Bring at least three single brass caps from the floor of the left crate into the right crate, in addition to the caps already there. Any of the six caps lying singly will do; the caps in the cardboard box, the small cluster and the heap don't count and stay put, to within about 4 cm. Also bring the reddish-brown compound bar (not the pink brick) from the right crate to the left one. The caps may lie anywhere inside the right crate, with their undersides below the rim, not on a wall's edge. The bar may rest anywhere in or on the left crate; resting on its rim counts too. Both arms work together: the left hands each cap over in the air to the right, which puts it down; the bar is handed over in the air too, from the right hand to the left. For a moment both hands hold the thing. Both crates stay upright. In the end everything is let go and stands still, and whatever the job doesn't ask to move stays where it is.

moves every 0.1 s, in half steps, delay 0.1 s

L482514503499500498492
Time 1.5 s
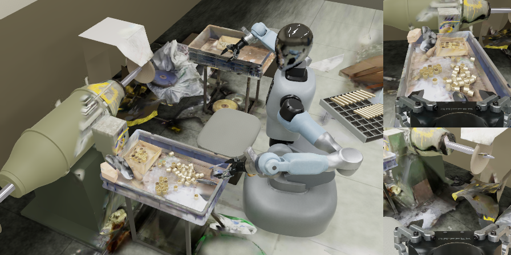C540 R549857846423559476471500596104e670841806 L526855591432557546555499583104e666820565

L464526507496502495493
L439546514495504491480e428456444
L420560515492504490483e402444432
L409580519490504485470
L399582521490504485478
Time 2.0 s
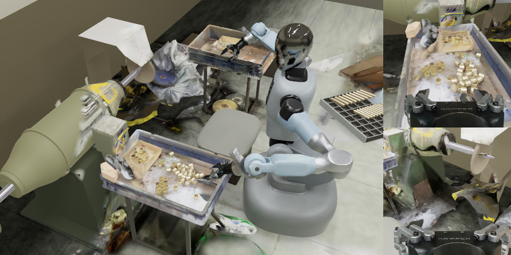C540 R549857846423559476471500596104e670841806 L512865594436563544557500582081e649813555

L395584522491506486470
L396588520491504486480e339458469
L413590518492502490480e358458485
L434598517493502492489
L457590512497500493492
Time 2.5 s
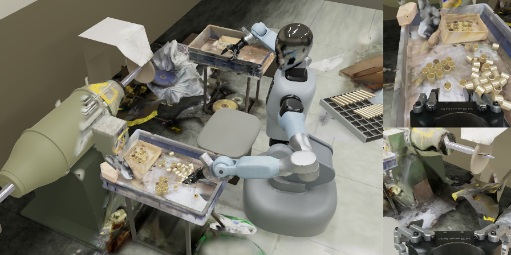C540 R549857846423559476471500596104e670841806 L486885601444572542560500580044e613806546

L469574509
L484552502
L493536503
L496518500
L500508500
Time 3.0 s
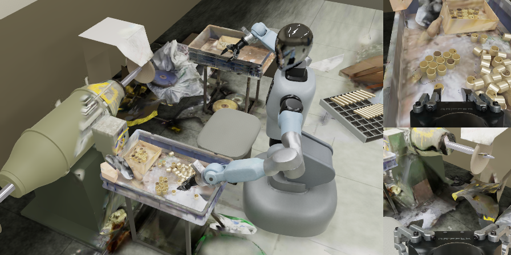C540 R549857846423559476471500596104e670841806 L480899603446574541560500580038e598803547

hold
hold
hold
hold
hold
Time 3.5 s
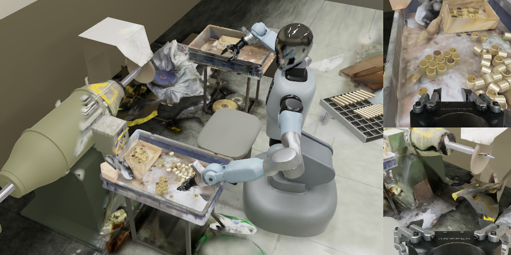C540 R549857846423559476471500596104e670841806 L480899603446574541560499580038e598803547

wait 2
L498500488497492499500
L493498477497484499500
L491494465500472500500
L487492454501464502500
L491494460501468502500
L493494471500474500500
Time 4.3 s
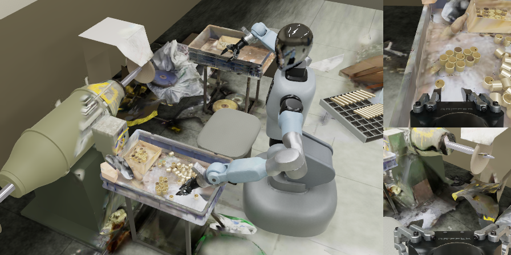C540 R549857846423559476471500596104e670841806 L478899594438574527540500592038e601803547

L495496481500484500500
L496496489500490500500
L498498494
hold
hold
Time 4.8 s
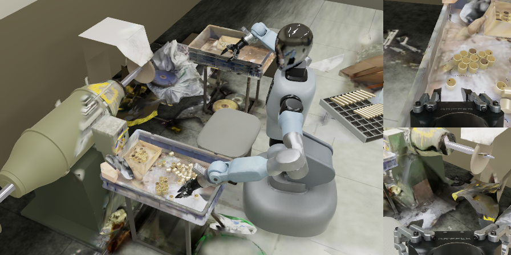C540 R549857846423559476471500596104e670841806 L477899590436574519529500596038e601803547

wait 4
L493506503
L487514505
L476528505
L472540504
L474538504
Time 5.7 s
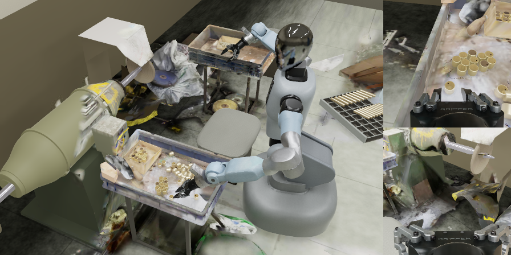C540 R549857846423559476471500596104e670841806 L473902592436574520529500596038e597803548

L477530502
L485522499
L490514497
L496508495500500500473
L499504498500500500473
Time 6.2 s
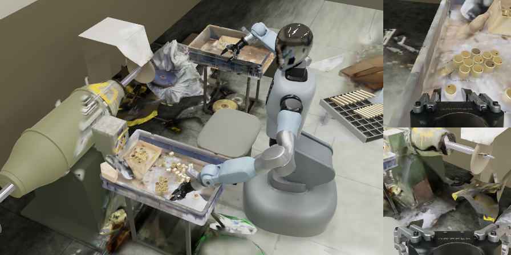C540 R549857846423559476471500596104e670841806 L469907592436574519529500596035e589803550

L500502500500500500482
L500502500500500500492
L500502500500500500491
L500502500500500500491
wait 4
R500496487500498506500 L504480499501502502490
R499490475499496513500 L508456499502504506490
R500482455496494523492e530520472 L511416507506508511490
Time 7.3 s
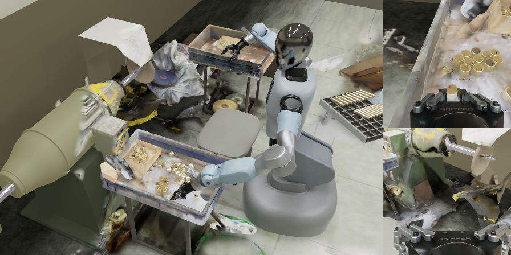C540 R549856845422557475470500595104e671842805 L470906592436574520530500596021e591803549

R498476443496490529492e538522464 L513390517509510514490
R502480433497488531487 L521376539515512511490
R501476425496490536491 L530374562520516507490
R500470421495488538488 L534388590524520502490
R497466420496488540492e518542446 L537406604526520495490
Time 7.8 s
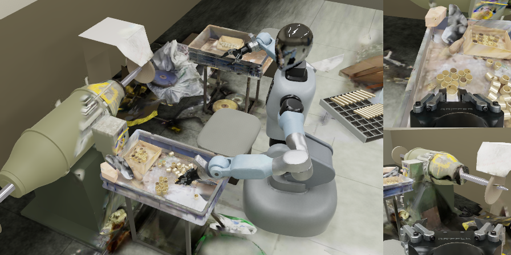C540 R549850829411532466462494592089e676853794 L477882600435567536540490591021e608805546

R497470420496488540488e517536449 L541428619528520489490
R501480418496488536492 L542442623527520488490
R500476421494488536488 L544454629526520484490
R499470419495486538492 L542456629526520484490
R499470419495486538488e495532457 L544456629526520484490
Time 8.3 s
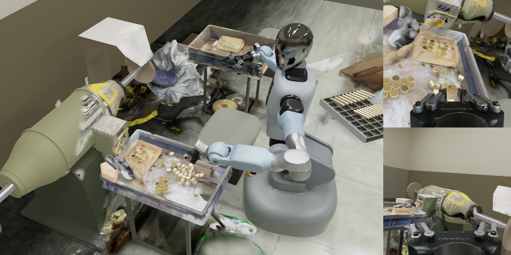C540 R549842809410498456457482588073e677865780 L489867631452563562551462577021e605805546

R499470419495486538492e495524463 L545458626527520481490
R500476421494488536488 L548460627527522481490
R500474421495488538492 L547462625525520482490
R500472425496488536489e481524473 L549464625525520482490
R500474432495488532493e488514485 L549464625526520484490
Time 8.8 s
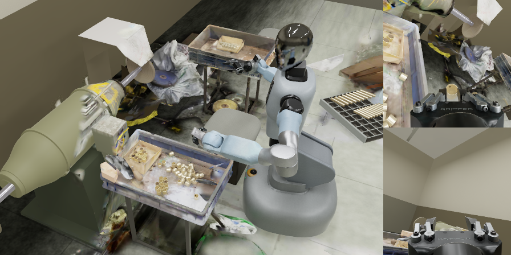C540 R549835789422466447456469584057e673874769 L501857664475551583553436555021e591802549

R500484444497490525492 L549466625527520481490
R499486453497492520495 L549466625527520481490
R499488470497496514500e499500503 L546466622525520482490
R499492481497496510500e507492512 L548466621525520482490
R500500489 L546464622527520481490
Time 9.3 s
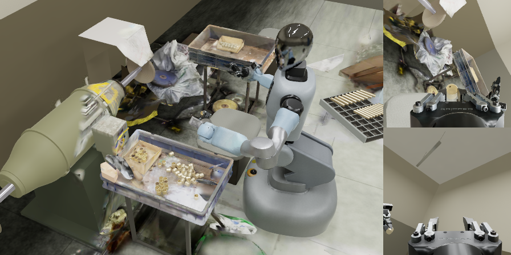C540 R549830778434451444457463582048e670876766 L513847696499531595548417528021e570799558

R499502496 L546464622527520481490
L544464622525518482490
Re511488513 L544462622527518481490
Re512488515 L544462622527520481490
L544464622527518481490
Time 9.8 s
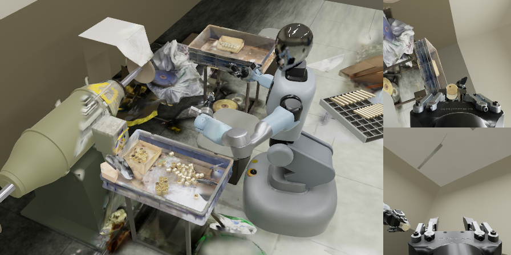C540 R549830777435450443457463582048e671875768 L525839725517508598535406501021e549801575

L542462623527518481490
L543462620527518481490e437538627
L536464613526516484490e449534626
L534470602522516485490
L523476583518512487490
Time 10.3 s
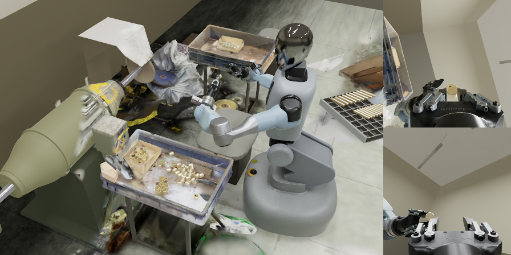C540 R549830777435450443456463582048e672875769 L538829759534478591514405472021e531812607

L517478568515508490490
Re507492508 L508484544511504494490
Re507492508 L506486528507504497490e495496543
L498490511e496488523
L498498505
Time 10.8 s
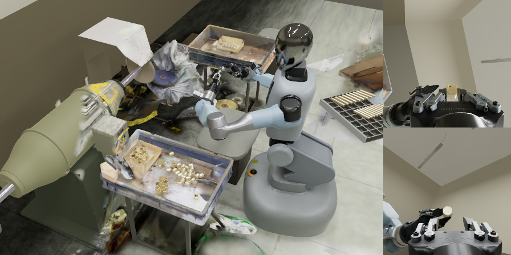C540 R549830777435450443456463582048e673874770 L542825772538466586505408461021e528818624

L496496500
L497494499
L499494498
L499494498
L500496500
hold
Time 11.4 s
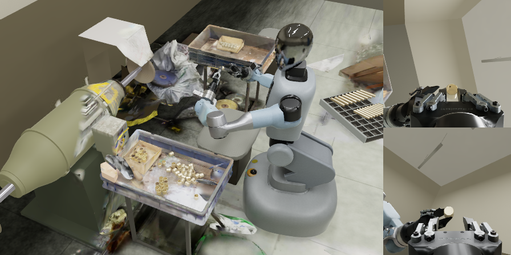C540 R549830777435450443456463582048e673874770 L542825772538466586506408461021e528817625

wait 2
R495494493
R489488487
R479480474
R472474466
R475474467
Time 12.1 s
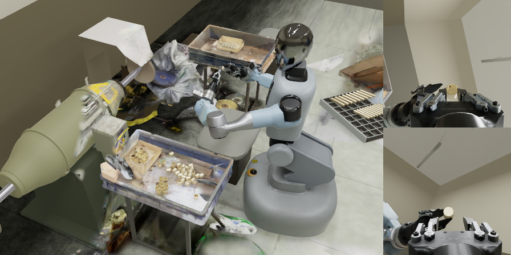C540 R546828774434450443457464582048e672874770 L542825772538466586506408461021e528817625

R481478473
R487486483
R493490488e487512488
R495494493500500500465e491510486
R499494496501500502465
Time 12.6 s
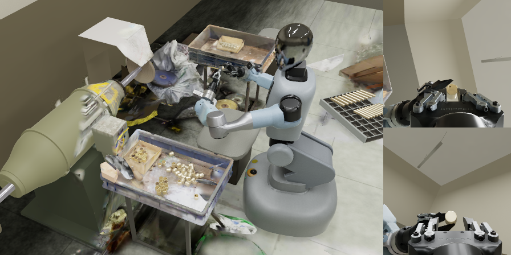C540 R542825769435450443456463582043e669875770 L542825772538466586506408461021e528817625

R502496499503502501475
R502498499501502502491
R502498499500500500491
R500498500500500500491
hold
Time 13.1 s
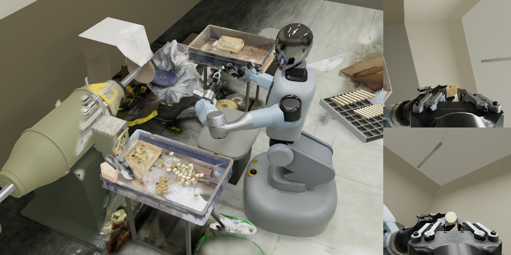C540 R542824769435450443457463582022e669876769 L542825772538466586506408461021e528817625

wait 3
L500500500499500498518
L499500498499500498518
L500502500500500500514
hold
hold
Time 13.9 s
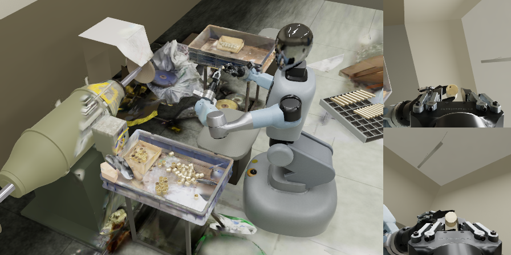C540 R542824769435450443457463582022e669876769 L542825772538466586506408461037e528817624

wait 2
R512510510 L493508481
R525520521 L483514461
R538534545499504496490 L470528432498498501500
R547540561497506493490 L468534414495498504500
R547538585496512484490 L466538393489494511500e514450411
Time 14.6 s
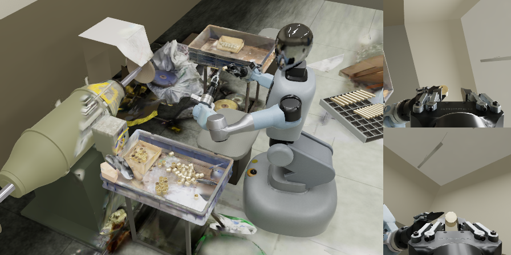C540 R548828774434451444457463583022e673874768 L538828763538466586507408461037e529816616

R544534599495518476490 L470532381483490517500e522430395
R542528606494522472490 L478526374479488523500
R540524607493524471490 L482524374475486524500
R538522607493524471490e561444513 L484522373475486524500
R538522607493524471490e555444516 L486520373478486526500
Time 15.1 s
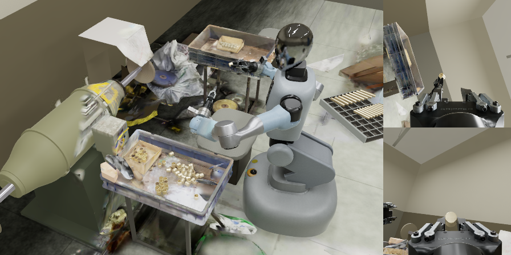C540 R558835800416464459466477591022e686865768 L530837731532489594527406480037e539802589

R538524607493522471490 L484522373476486526500
R539522609493522471490 L484522373476486526500
R539520609493524471490 L482518374478484526500
R541520609493524471490 L483520376477484524500
R540522607493524471490 L481520377478486526500e616500428
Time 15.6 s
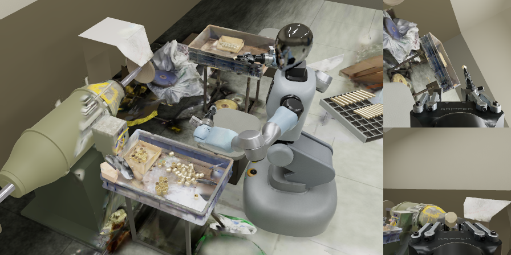C540 R568840828403486480481491598022e697853772 L526844698519517597550413506037e564795562

R539522609493524471490 L479518376476486526500e619514440
R540522607493524471490 L478518374476484526500
R541520609493524471490e506466528 L479516376478484527500
R540520607493524471490e501466532 L479518377478484527500
R539518609494524472490 L478514378480484527500
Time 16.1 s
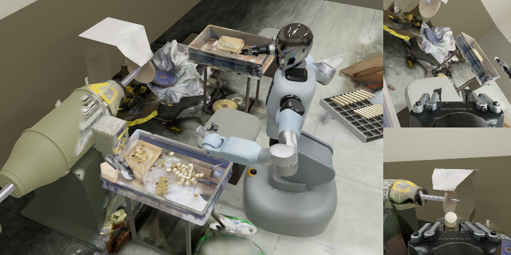C540 R578846855401513502502500600022e701842778 L521851665499542591566432531037e595801548

R539520609493522471490 L481518375477484524500
R541520609493522471490 L482526368475484524500
R541520609493524471490 L481522370476484526500
R544522610491524471490 L478522374476484526500
R540530607493524471490 L476520374478484526500e569484506
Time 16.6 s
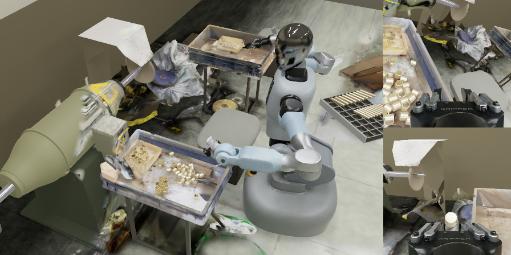C540 R588851882410539520523504597022e699830788 L515858632476558578574459553037e619805546

R541538604493524471490 L477520372478484526500e563476508
R539556592491522469490 L482540372474484521500
R537570587491522469490 L481550377472484517500
R532590567489520472490 L480576396471486507500
R528604551490518474490 L484596412468484501500
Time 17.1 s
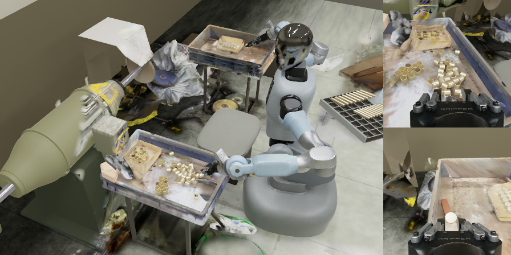C540 R596864906429562533543501590022e692820800 L509867600454567558571488569037e632802548

R523604532490512478490e469472531 L488606447471488492500
R513596517492508484490e472474528 L495608470475490486500
R514586510494506485490 L495592491482494486500
R511572500494504489490 L500576496486494486500
R502544499496502495490 L500550500491496488500
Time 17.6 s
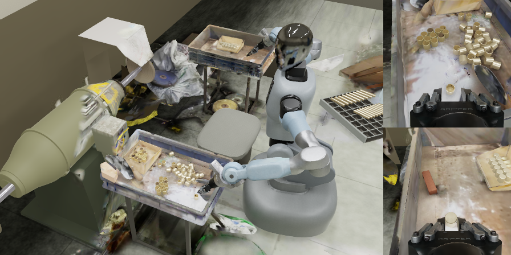C540 R601888912443575534551500586022e685816807 L506892589455582537564500577037e624800547

R502528499499502496490 L503534501495498491500
R501512502e494484507 L499516498
R497504499e496484506 L502506499
hold
hold
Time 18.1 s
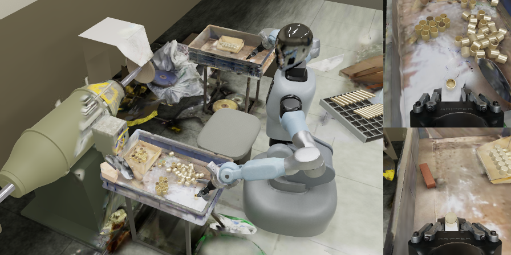C540 R601893912445576534552500585022e683815808 L506897589459585533563500578037e619801546

hold
R494510502 L498508501
R489518506 L495514504
R485530510 L491524510
R482540513 L486530514
R482544513e460490524 L486532514
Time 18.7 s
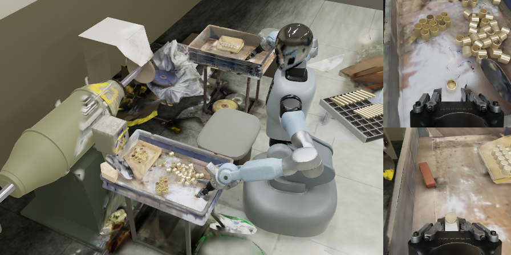C540 R598897914445576534552500585022e680815810 L504901591459585533563500578037e616801546

R482544515e456488525 L485532512
R490540514 L488528509
R494534513 L492524507
R497522510 L496516506
R498514505 L497510503
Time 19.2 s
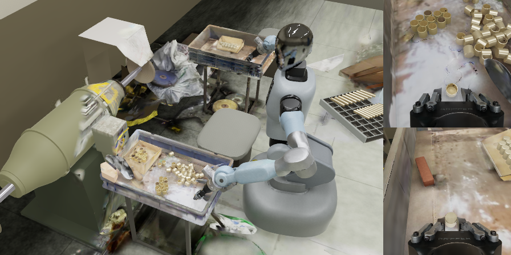C540 R594906916445576534552500585022e672813815 L501907593459585533563500578037e610801546

R500506504500500500517 L496504501500500500474
R499500503500500500517 L498502501501500502474
R501498502500500500513 L500500500501500502482
L502500499500500500491
L502500499500500500491
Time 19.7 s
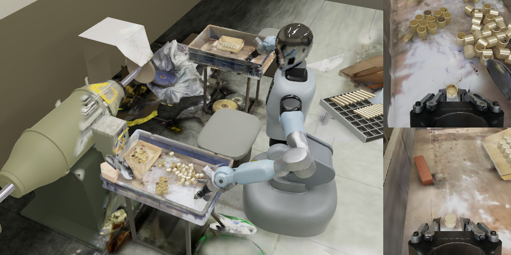C540 R593907917445576534552500585037e670813815 L501908594458585533563500578021e609801546

L501500502500500500491
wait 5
R500480500501500502500 L500478500506502504490
R502460499501498504500 L499454503510504509490
R502432495504496509500 L493416509517506517490
R506414493504496511500 L493392522523510521490
R501394487506494517500 L498382541526512518490
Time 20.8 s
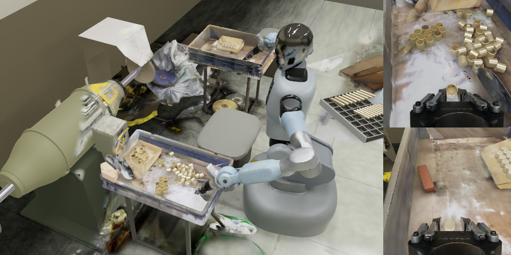C540 R594897917442574534550500586038e675813813 L502897596454578543566497575021e616801546

R495380481509490518500 L505378564530514512490
R492382462508486522500 L511392596530514501490
R485386448509484524500 L518414609529514491490
R482404430510480526500 L525434628526518484490
R472412414509476531500 L526448631523518481490
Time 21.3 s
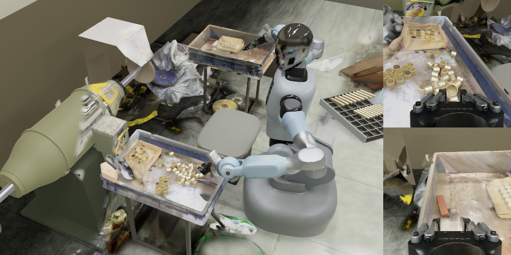C540 R593869908425559531540502592038e689815804 L506872617460563567573478565021e620802546

R469434401507476529500 L528454637522518479490
R462446395508476531500 L529458634523518476490
R457460386508474531500 L529458632523518476490
R458472383505474530500 L530460630521518477490
R459476381504474528500e514558458 L532462629521518475490
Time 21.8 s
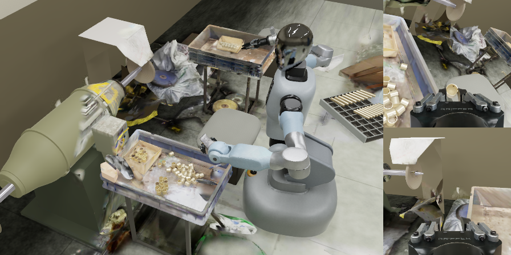C540 R584854882407534516518503598038e699823792 L513861651485553584573449545021e603803547

R457476381505474530500e509562460 L532462631521518475490
R458472383506474532500 L530462630521518477490
R458474383505474530500 L531466627521518475490
R460474383507474529505 L529468628521516475490
R460474383507474529505 L529466628521516475490
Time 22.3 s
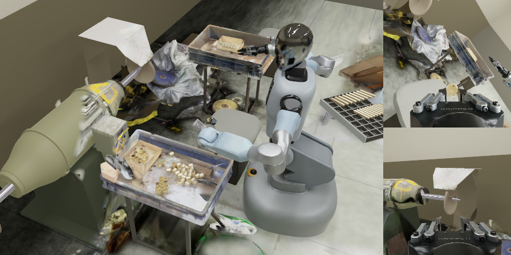C540 R574847853400508494494499600038e701835784 L522850686509535593564426522021e578803554

R460474383504474528500 L529466628522516474490
R460474383504474528500e475562479 L526464627522516474490e392494577
R460472383505474530500e470564482 L526464627521516475490e395492589
R459472385506474532500 L526466627519516478490
R460472383505472530500 L527464629521516477490
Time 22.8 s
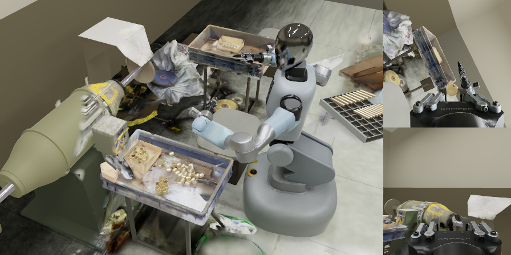C540 R564841823406483471472489595042e696848779 L530841719529511595545411497021e551804573

R461472384505472530500 L527464629522516474490
R461472384505474530500 L525460629524516474490e423516630
R463472384503474531500 L523462630523514476490e433514639
R465474391504476528500 L522472620518514480490
R467476401504478526500 L518470609518512480490
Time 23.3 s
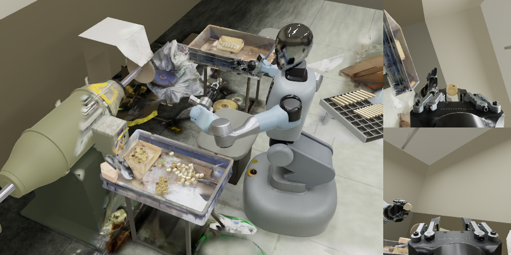C540 R555834794423463449456474586042e685859779 L539830752542484589521406473021e532810604

R473480418503482520500 L512476589516510481490
R479484433502484516500 L508478572513508484490e485502596
R488486456502490512500 L501486549509504490490e489484568
R491492471501494508500 L501494532
R495496487e483516489 L495496515
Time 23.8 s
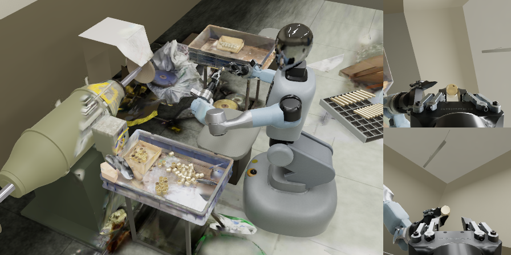C540 R550830778436454438449465579042e676865781 L543825770546468583505408462021e527814627

R498498494e489514489 L496496506
L496496501
L498496501
L498496501
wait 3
R493494492
R486490486
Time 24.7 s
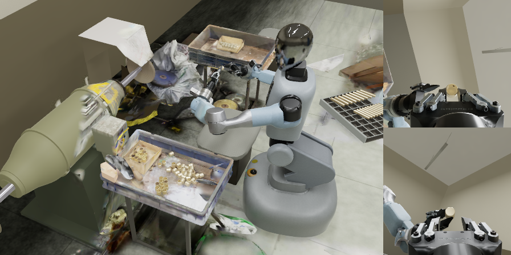C540 R549830777438453438449464578042e674868779 L542825772546468583506408461021e527814628

R477480474
R472476466
R474476465
R479480472e480514493
R486486480e484516491
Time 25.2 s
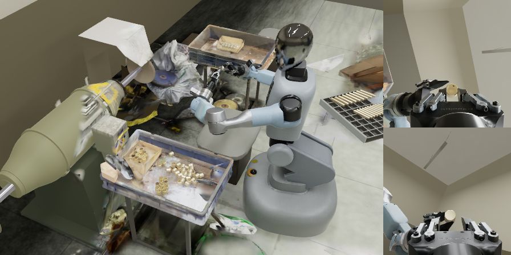C540 R543826771437453438449464578042e672869780 L542825772546468583506408461021e527814628

R491488488
R495494493500500500470
R499498496500500500470
R501500497498498501479
R499500498498498501491
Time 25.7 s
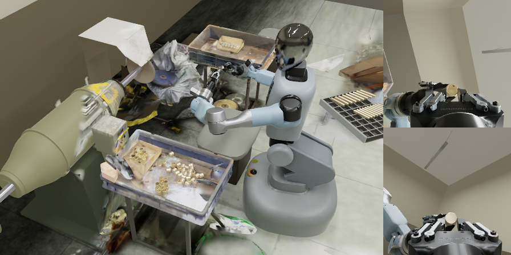C540 R541824769438453437449463578022e669870779 L542825772546468583506408461021e527814628

R499500498500500500491
R499500498500500500491
hold
hold
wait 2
L500500500502500499517
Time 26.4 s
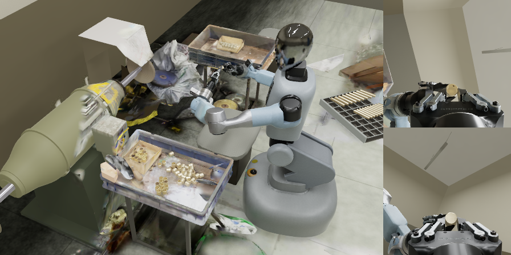C540 R541824769438453437449464578022e669871779 L542825772546468583506408461021e527814628

L500500500502500499517
L501502502500500500514
L500502500500500500505
hold
hold
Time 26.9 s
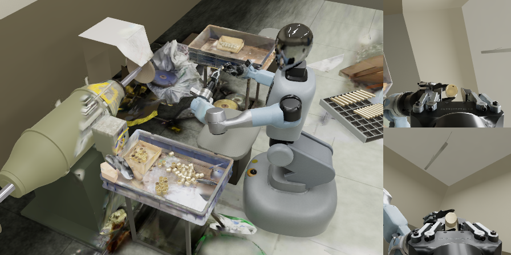C540 R541824768438453437449464578022e670870779 L542824772546467583506408461037e527814628

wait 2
R514510514 L491508482
R528520528 L480514465
R539534558498506494490 L460528438496496500500
R549540578498510490490 L451536420492494501500e504468443
R551540602497516482490 L443540406479484508500e511438410
R548536616495522474490 L441538405469476514500
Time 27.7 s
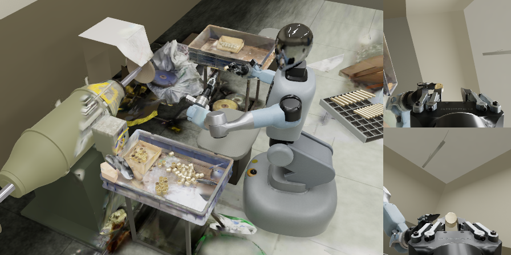C540 R550830780434455440450467580022e676867778 L534831759543472586508407465037e529811618

R547532624495526470490 L446528407465472515500
R545528624494528468490 L456526418465472515500
R544526627495528470490 L461520420465472515500
R545526626495528470490e549440511 L457522420463470516500
R545526626494528468490e545438513 L457522420465470515500
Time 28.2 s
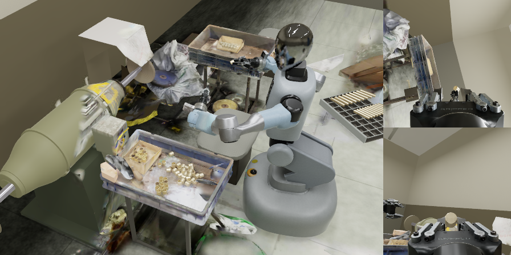C540 R562837811413473459463483591022e690856778 L518840736519507598527404502037e538794590

R547528624494526468490 L460522421465472515500
R547528625495526470490 L460524421465472515500
R548528627495528470490 L456520423466470517500e561486436
R548526627494528468490 L458522422465470515500e556494445
R547526625494528468490 L458518424465472515500
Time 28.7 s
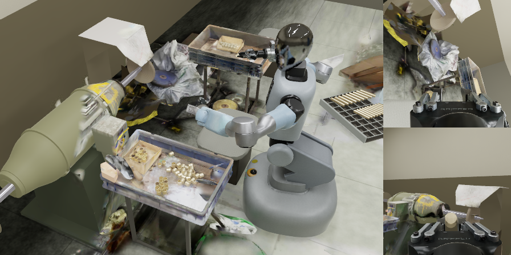C540 R573844843402497483483496598022e698842782 L505848715488540591534416542037e553784573

R547524625495528470490 L457516424466472517500
R549526625495526470490 L456522423466470517500
R550526627495526470490 L458524422465470515500
R550526627494528468490e486464537 L458524424465470515500e509498495
R550526627494528468490e481466539 L456524423463470516500e498500501
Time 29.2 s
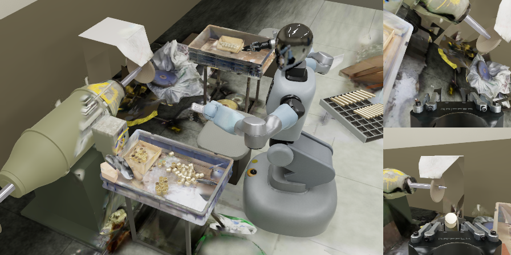C540 R585851874403525505506503600022e698830790 L491855694457562565528441575037e561780568

R548520627496528472490 L459526426465472515500
R549528625495528470490 L458528428465472515500
R553534623494528468490 L456532423464470513500
R548550616492526469490 L454546423464470512500
R544566610492526469490 L451558420463470510500
